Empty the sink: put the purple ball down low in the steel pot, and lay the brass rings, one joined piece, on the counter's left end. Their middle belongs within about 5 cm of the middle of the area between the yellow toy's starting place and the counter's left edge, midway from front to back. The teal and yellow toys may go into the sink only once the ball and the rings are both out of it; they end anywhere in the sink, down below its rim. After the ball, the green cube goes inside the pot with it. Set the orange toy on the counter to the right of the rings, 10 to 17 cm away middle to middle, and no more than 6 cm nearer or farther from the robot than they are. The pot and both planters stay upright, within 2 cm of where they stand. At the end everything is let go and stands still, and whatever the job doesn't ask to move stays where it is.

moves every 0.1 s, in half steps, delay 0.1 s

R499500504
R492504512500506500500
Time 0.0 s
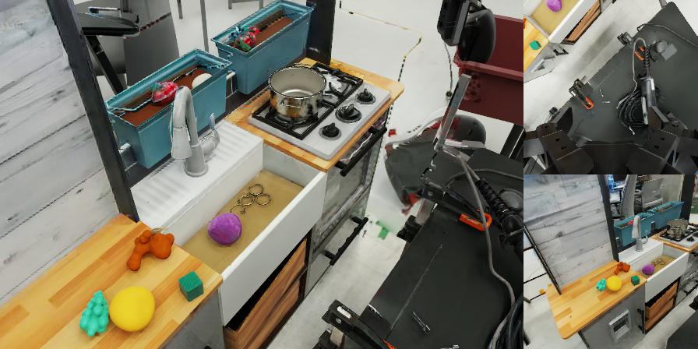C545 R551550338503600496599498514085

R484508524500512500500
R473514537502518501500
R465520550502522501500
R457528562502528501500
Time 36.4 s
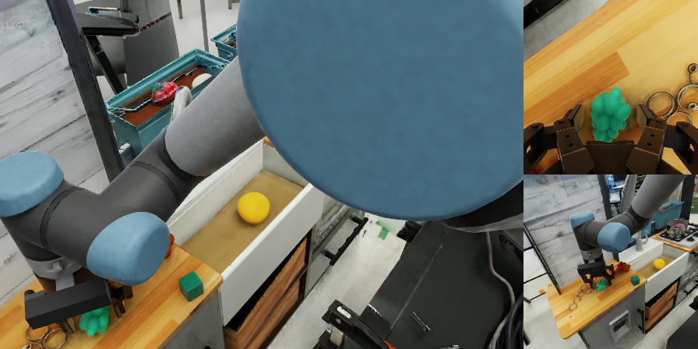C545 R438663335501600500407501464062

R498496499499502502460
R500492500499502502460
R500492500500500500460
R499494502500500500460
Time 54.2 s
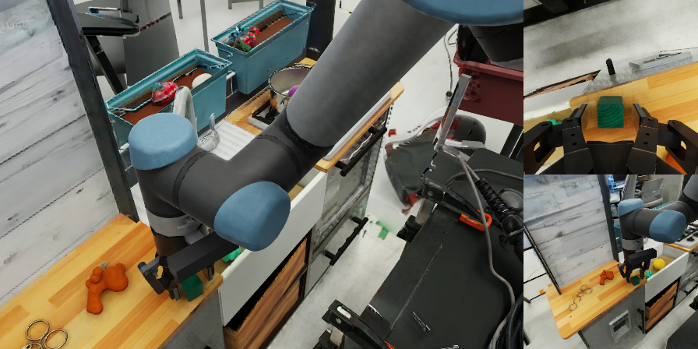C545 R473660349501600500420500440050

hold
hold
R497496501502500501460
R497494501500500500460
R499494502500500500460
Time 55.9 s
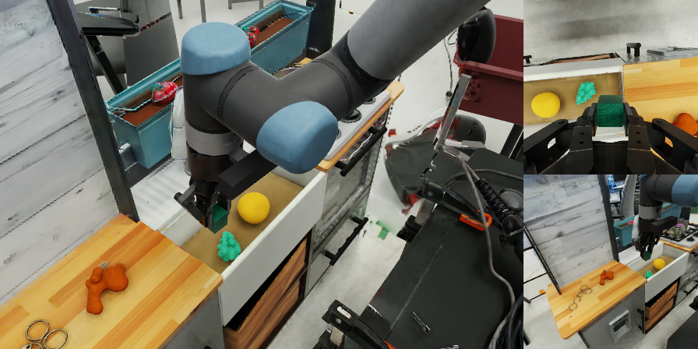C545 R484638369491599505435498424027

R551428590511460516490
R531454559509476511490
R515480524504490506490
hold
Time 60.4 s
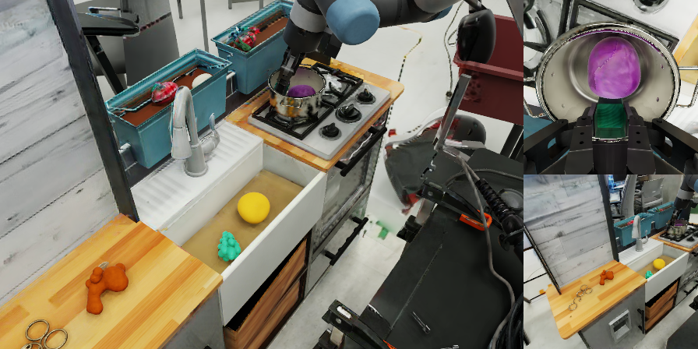C545 R512646465472596508471500404030

R500496500
R509460497
R520426496
R528398492
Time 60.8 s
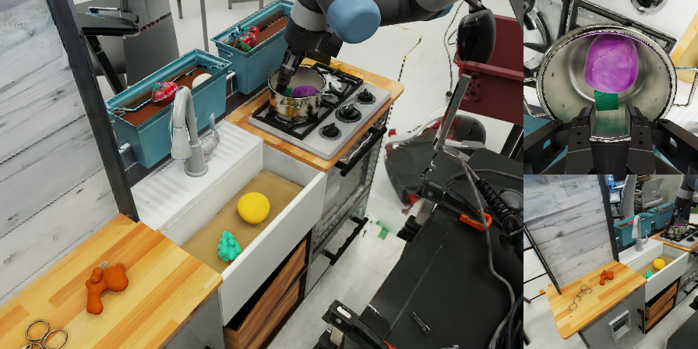C545 R513643465472596508471500404035

R530398493
R538404466502500501540
R547410440502500501540
R554414419502500501540
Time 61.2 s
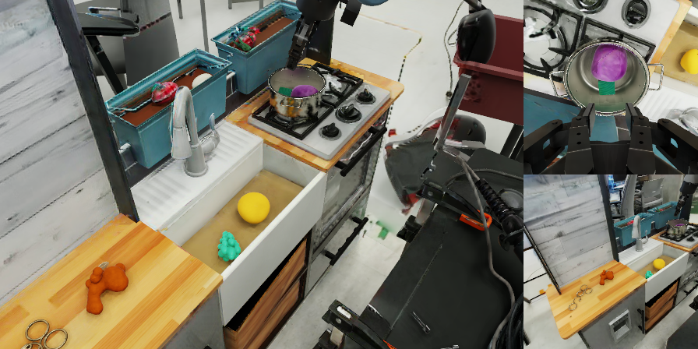C545 R519626461472596508471500404042

R553414421500500500537
R553416421500500500524
R551416420500500500511
R534444448
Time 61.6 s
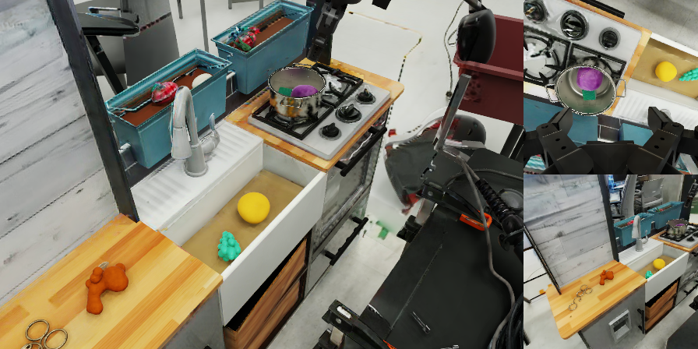C545 R528612446473596508471500404085

R516472478
R502496501
hold
hold
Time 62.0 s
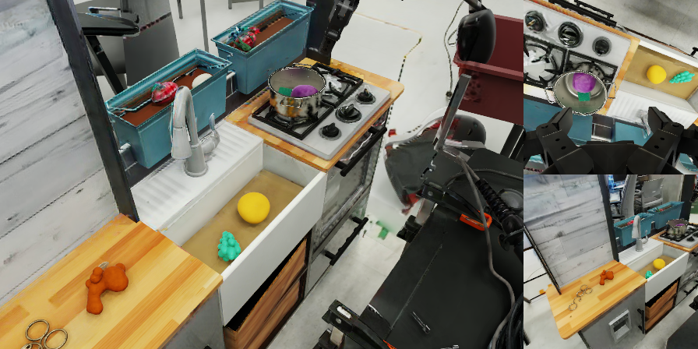C545 R531607442473596508471500404085

hold
hold
hold
hold
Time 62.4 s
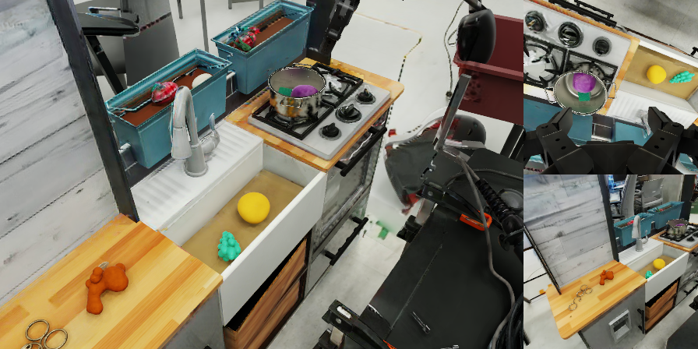C545 R531607442473596508471500404085

hold
hold
hold
hold
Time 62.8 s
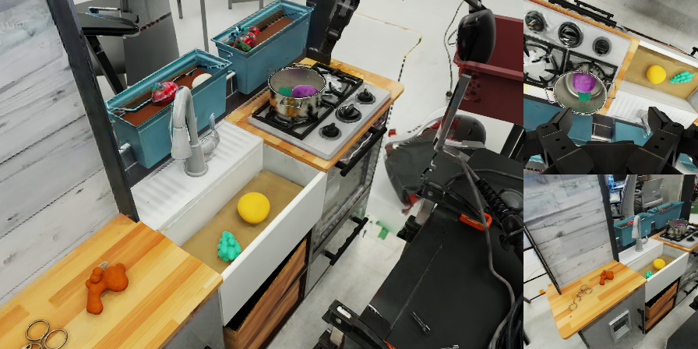C545 R531606442472596508471500404085

hold
hold
hold
hold
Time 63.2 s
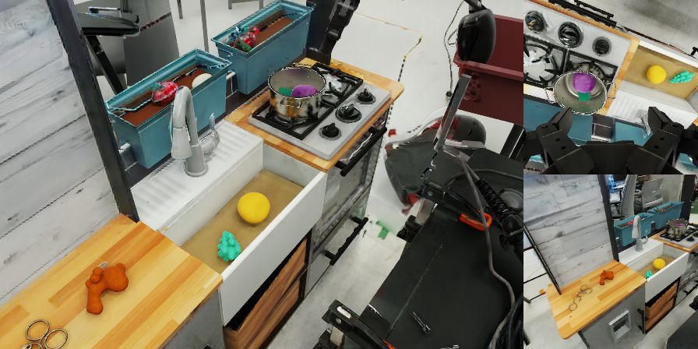C545 R531606442472596508471500404085

done
